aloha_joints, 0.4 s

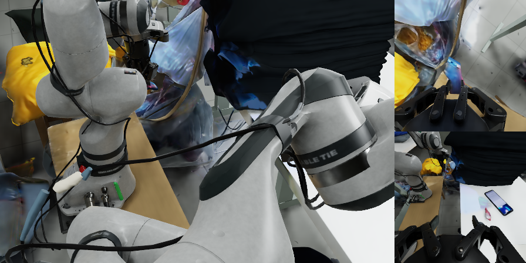R joints 49 -61 -49 -149 -2 116 -74, 357 -137 895, 6 68 -73, 100 -5 4, 89. L joints 79 -16 -21 -161 -16 145 38, 188 541 641, 5 -3 -100, 55 -84 5, 33. Camera -49 -618 1465, 26 70 -67, 94 -35 0
[1.380, -0.285, -0.371, -2.815, -0.275, 2.523, 0.664, 0.37, 0.862, -1.070, -0.860, -2.604, -0.036, 2.027, -1.289, 1.00]

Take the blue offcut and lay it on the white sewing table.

[1.288, -0.549, -0.300, -2.889, -0.335, 2.299, 0.825, 0.00, 0.869, -1.091, -0.842, -2.603, -0.032, 1.990, -1.293, 1.00]
